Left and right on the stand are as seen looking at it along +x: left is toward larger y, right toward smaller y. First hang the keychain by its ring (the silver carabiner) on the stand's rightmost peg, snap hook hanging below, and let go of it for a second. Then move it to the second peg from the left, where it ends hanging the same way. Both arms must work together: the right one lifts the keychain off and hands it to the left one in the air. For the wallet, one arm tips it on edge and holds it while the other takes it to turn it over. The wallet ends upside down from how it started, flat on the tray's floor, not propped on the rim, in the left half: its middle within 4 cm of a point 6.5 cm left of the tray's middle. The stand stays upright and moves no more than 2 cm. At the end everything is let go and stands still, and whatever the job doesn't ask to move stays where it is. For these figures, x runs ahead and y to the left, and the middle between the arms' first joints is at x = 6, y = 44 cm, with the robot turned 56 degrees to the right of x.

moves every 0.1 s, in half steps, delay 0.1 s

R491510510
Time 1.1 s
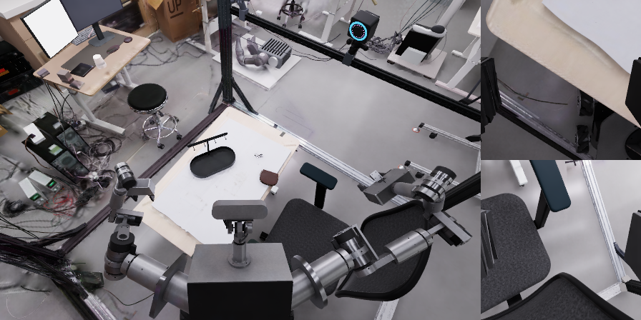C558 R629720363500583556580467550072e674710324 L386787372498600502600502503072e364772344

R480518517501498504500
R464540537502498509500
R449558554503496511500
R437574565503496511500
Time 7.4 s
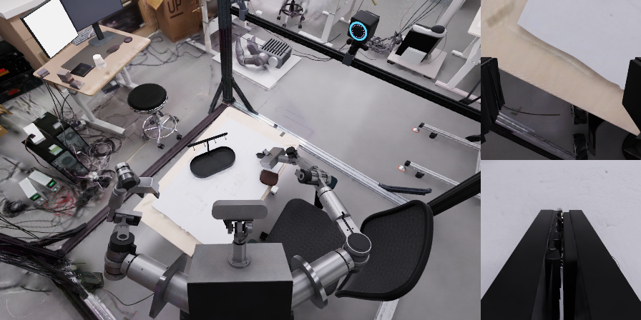C558 R531828465440561552566500576002e591734375 L394786377507599509599494491067e363771344

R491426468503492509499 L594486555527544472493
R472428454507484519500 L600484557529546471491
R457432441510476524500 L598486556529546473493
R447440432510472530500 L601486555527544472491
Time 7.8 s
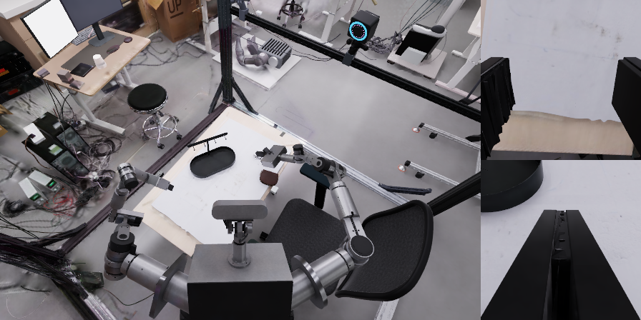C558 R527813457430553548557502582000e602722376 L414782389532592523587481455055e364772344

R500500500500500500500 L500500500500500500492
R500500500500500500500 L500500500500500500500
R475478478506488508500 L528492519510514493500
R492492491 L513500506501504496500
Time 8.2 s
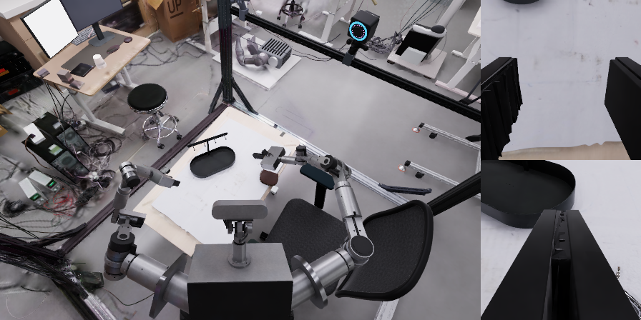C558 R522808451422546543550504587000e606722376 L422781393541587526580479443047e366774343

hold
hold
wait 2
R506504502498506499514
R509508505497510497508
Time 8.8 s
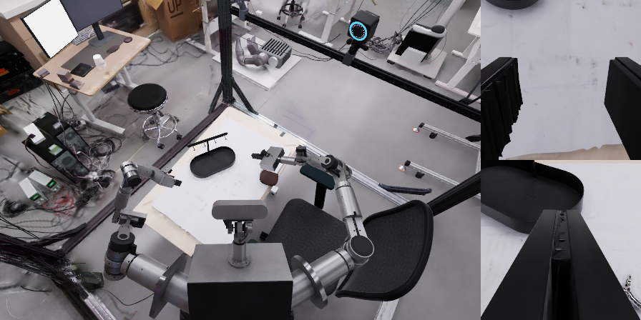C558 R522808451422545543550504587004e607722375 L423781393542587525579478442047e367774344

R516518509495522494511
R523526513494532492511
R531532513493540490524
R530538513491542489520
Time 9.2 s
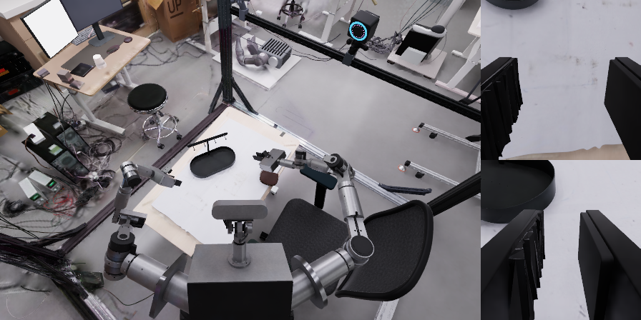C558 R526813454434551556566503575027e611724375 L423781393542587525579478442047e367774343

R521522508493528496505
R523524515495526496515
R527536521492534491515
R516538515493526494510
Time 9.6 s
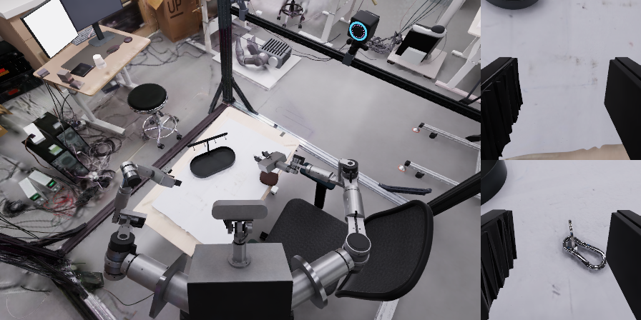C558 R532819457454558567583501556053e619738371 L423781393542587525579478442047e367774343

R504528514497516497506
R499522510499508498500
R494512507
R497506503
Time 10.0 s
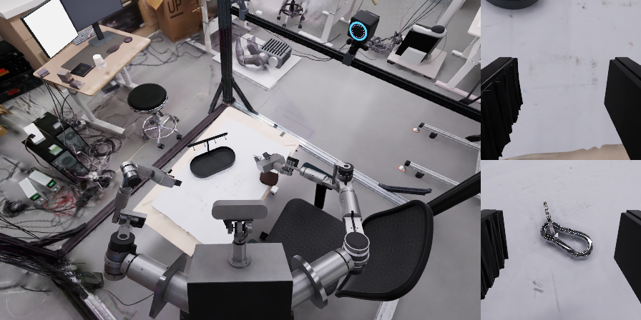C558 R534824460462560570588500547061e615744371 L423781393542587525579478442047e367774343

hold
hold
hold
R497502503500494500493
R494506505500488500493
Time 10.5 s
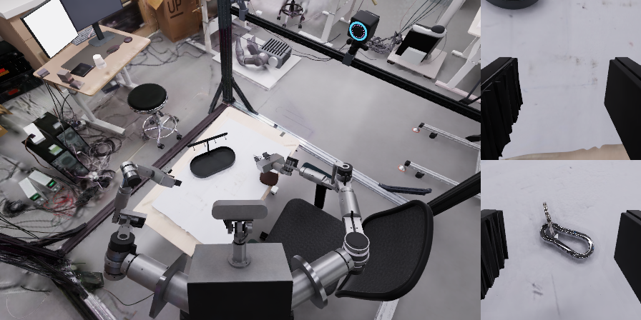C558 R533825460462560570588500548059e613744371 L423781393542587525579478442047e367774343

R491518502498482499479
R491510510500484500481
R493506510500490500494
R490506505498490499500
